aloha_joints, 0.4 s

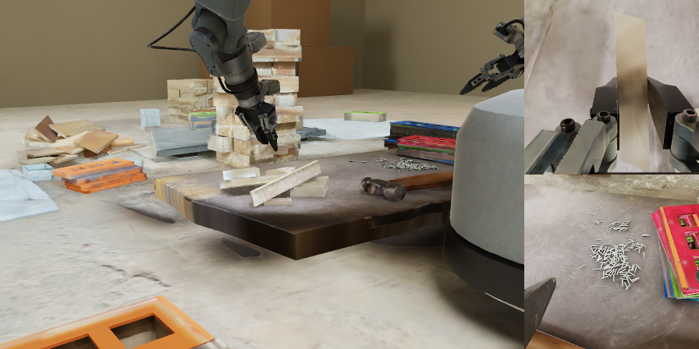R joints -115 72 27 123 11 -15 3, 292 -209 183, 79 12 -60, 16 -99 2, 101. L joints 4 -55 69 -55 -42 6 36, 547 137 65, 17 -51 -84, -96 -29 -1, 20. Camera -371 772 260, 81 -54 -23, -55 -83 -1
[0.073, -0.954, 1.211, -0.963, -0.740, 0.112, 0.624, 0.20, -2.003, 1.250, 0.465, 2.143, 0.195, -0.261, 0.059, 1.00]

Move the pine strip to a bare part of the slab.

[0.157, -1.061, 1.141, -0.792, -0.824, 0.050, 0.565, 0.13, -2.003, 1.250, 0.465, 2.143, 0.195, -0.261, 0.059, 1.00]
